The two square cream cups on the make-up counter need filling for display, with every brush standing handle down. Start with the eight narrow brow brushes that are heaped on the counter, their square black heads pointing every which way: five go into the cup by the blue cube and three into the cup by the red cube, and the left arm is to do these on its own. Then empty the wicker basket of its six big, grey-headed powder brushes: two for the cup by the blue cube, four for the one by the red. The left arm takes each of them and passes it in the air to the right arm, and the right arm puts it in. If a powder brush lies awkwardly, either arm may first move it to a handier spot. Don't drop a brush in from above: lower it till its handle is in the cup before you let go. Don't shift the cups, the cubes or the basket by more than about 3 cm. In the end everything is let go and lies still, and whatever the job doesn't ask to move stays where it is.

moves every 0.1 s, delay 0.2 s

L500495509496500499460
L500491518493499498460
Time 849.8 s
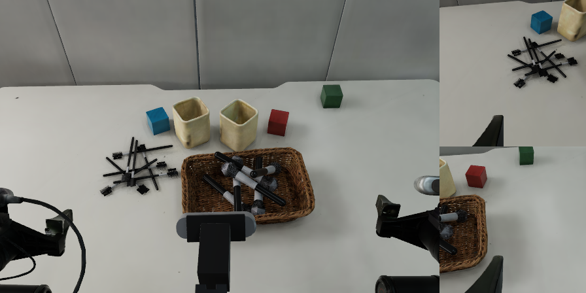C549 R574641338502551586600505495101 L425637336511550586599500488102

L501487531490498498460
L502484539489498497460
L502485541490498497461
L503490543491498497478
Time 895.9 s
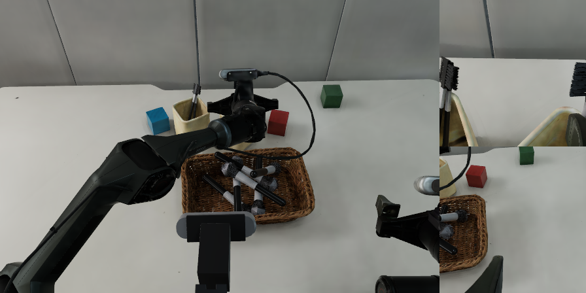C549 R574641338502551586600505495101 L509672442491548588600502509005

L502511500
L502510500
L502510500
L502510500
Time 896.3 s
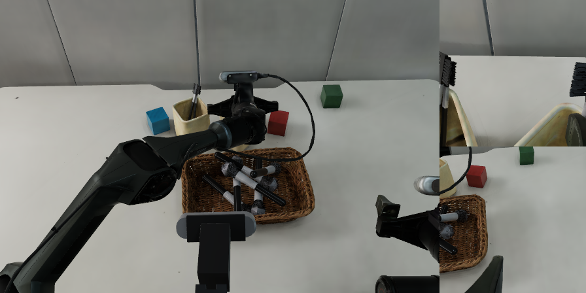C549 R574641338502551586600505495101 L510674442491548587600502508005

L501509500
L500506500
L500502500
hold
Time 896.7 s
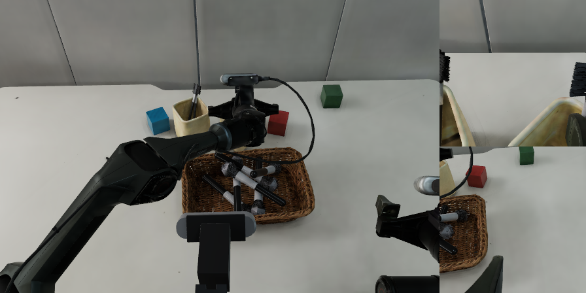C549 R574641338502551586600505495101 L510676442493548587600503507005

hold
hold
L499499501501500500529
L499498500501500500529
L499499500500500500520
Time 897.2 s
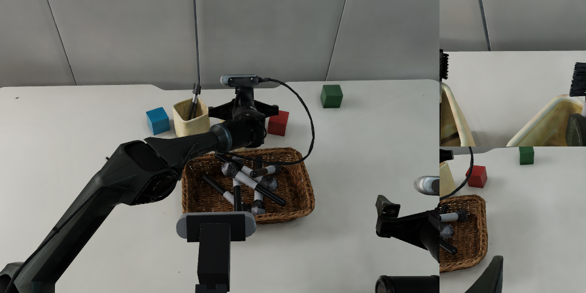C549 R574641338502551586600505495101 L510676442493548587600503507008

L500498500
L500489493
L500482486
L498473476498502500500
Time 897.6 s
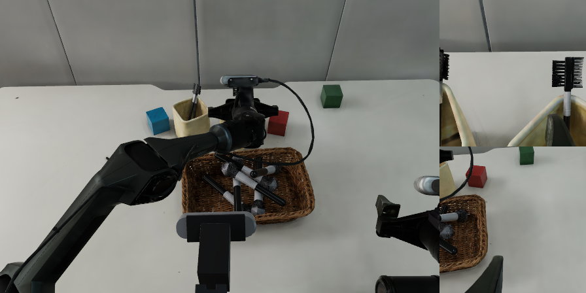C549 R574641338501551586600505495101 L510677441492548587600504507032

L498466469497505501500
L491476470493510504488
L485491474489515507488
L481503479487518509493
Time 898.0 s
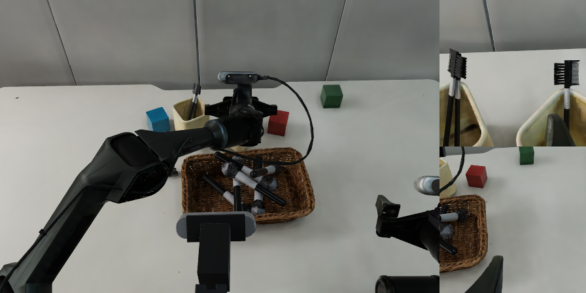C549 R574641338501551586600505495101 L508670435494550586600506504029

L477509483486519510500
L475508486486518509500
L476506486487518509500
L478505486487518509500
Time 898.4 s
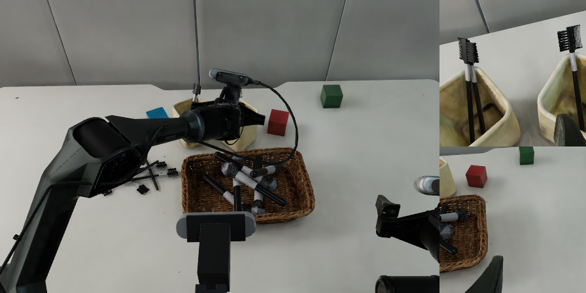C549 R574641338501551586600505495101 L502670428504562578597515483020

L478505486487518509500
L479505485487518509500
L479505485487518508500
L479506485487519508500
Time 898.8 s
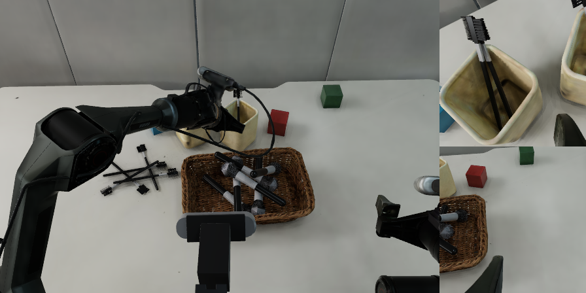C549 R574641338501551586600505495101 L493673424510574566590521463020

L477506485487519509500
L475509483487518510500
L474511482486518510500
L474513482485518510500
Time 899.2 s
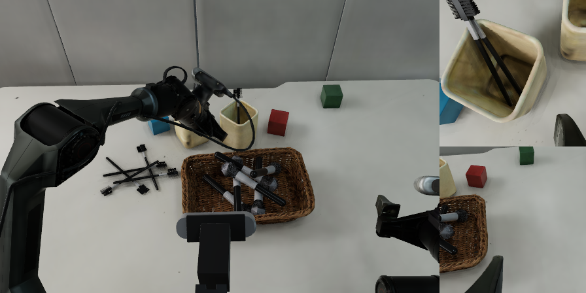C549 R574641338501551586600505495101 L486676420514584552578523442020

L475514481485519510500
L475515482485519510500
L476516484486519509500
L477520484485519509500
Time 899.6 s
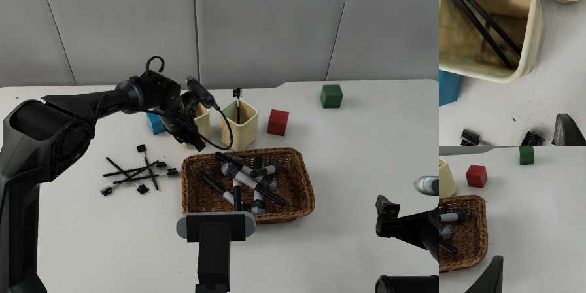C549 R574641338501551586600505495101 L477681414513593536562521424020

L477523484485518509500
L485517488489513506500
L488515489491510505500
L490513491492509504500
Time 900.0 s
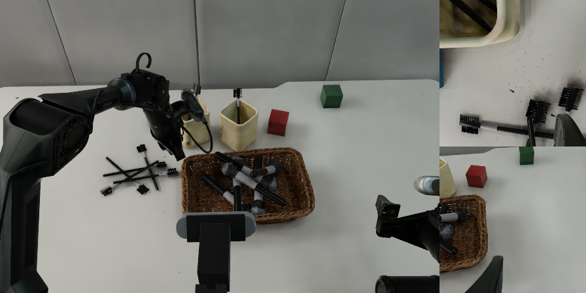C549 R574641338501551586600505495101 L469687410508598519544514411020

L490513491492509504500
L491512492492508504500
L494508494494505502500
L495506495495504502500
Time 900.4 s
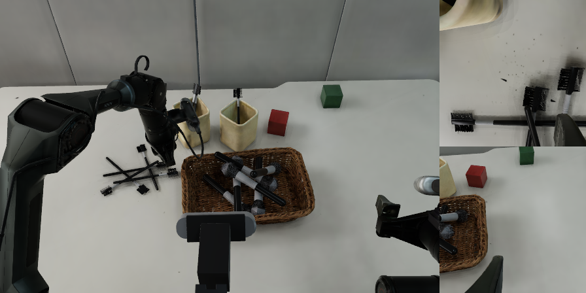C549 R574641338501551586600505495101 L465691407504599512534510406020

L496506495496504502500
L495507495496504502500
L494507495495505502500
L494507495495505502500
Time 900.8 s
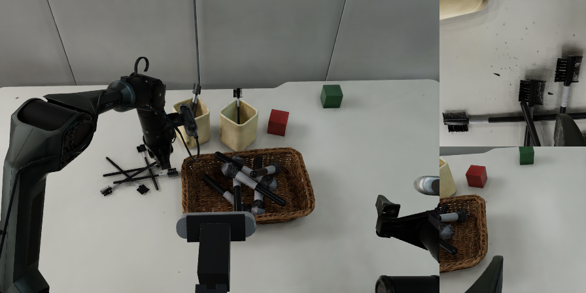C549 R574641338501551586600505495101 L463693406502600508530507405020

L495506495496504502500
L497504496497503501500
L498502497
L499502497
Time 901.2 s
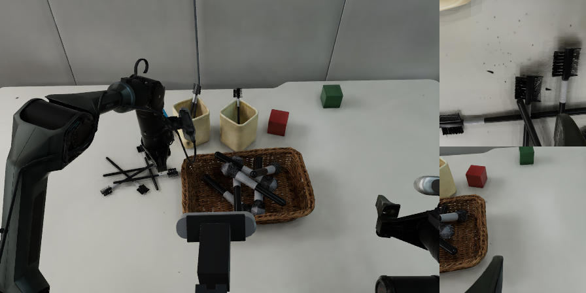C549 R574641338501551586600505495101 L462695405501600504526504403020

L499501498
L499501497
L500501498
hold
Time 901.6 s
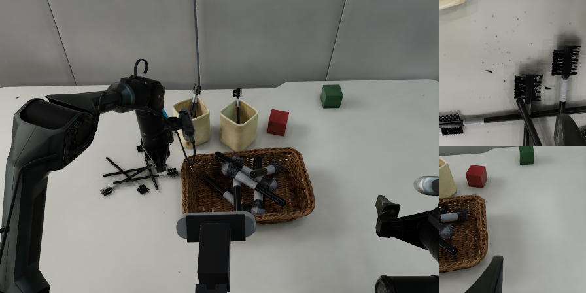C549 R574641338501551586600505495101 L461695405501600504525503403020

hold
hold
hold
L500510502
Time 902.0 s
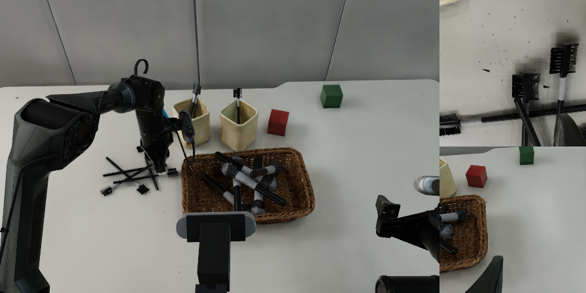C549 R574641338501551586600505495101 L461696404500600503524502403020

L499521503
L499529503
L500532504
L501527502
L501521501
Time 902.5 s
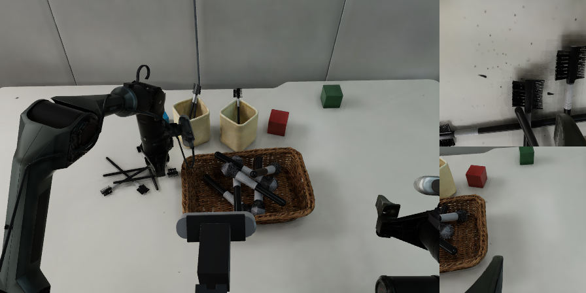C549 R574641338501551586600505495101 L460701405500600501524501403020

L501512500
L501506500
L500503499
L500503499
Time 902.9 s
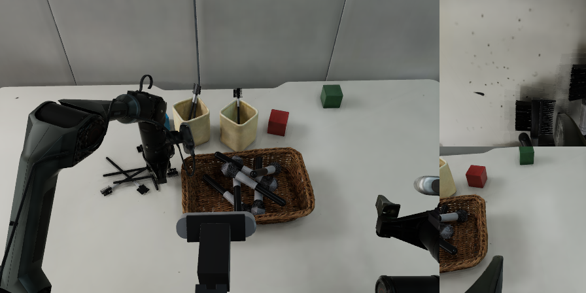C549 R574641338501551586600505495101 L461707405500600501524501403020

L500503499
hold
hold
hold
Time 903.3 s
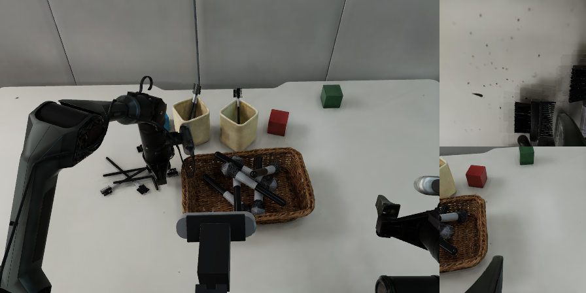C549 R574641338501551586600505495101 L461708405500600502524502403020

L500500500500499500481
L500500500500499501481
L500500500500499500493
hold
